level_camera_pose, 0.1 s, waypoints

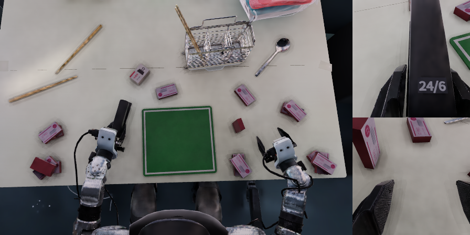R 303 818 117, -26 47 85, 91 -18 37, 66. L -176 824 149, 23 43 87, 96 3 -27, 33. Camera 863, 1 98 21, 100 -1 0
R576704279474547585591482537066 L456706287523543587596503473033

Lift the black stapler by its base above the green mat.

R564694276455548575578481559066 L465696283546537581585506448017
